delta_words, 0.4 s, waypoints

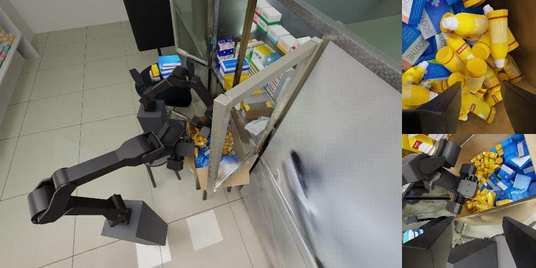R -63 624 381, 40 70 58, -9 67 -74, 44. L 14 919 637, -26 96 14, -90 -29 32, 34. Camera 824, 0 83 56, 100 0 0

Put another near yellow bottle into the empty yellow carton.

R right 0 L left 11 down 44 away 7 tipaway 0 open 1
